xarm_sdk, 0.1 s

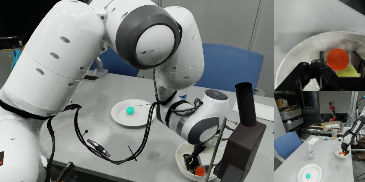R 475 -271 36, 0 1 -100, -68 74 0, 52. Camera -172 -401 780, 72 45 -53, 53 -85 0
arm.set_servo_cartesian([474.7, -271.2, 35.9, 179.7, 0.2, -137.5])
arm.set_gripper_position(503)

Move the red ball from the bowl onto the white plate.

arm.set_servo_cartesian([474.1, -270.5, 33.6, 180.0, 0.1, -138.0])
arm.set_gripper_position(500)
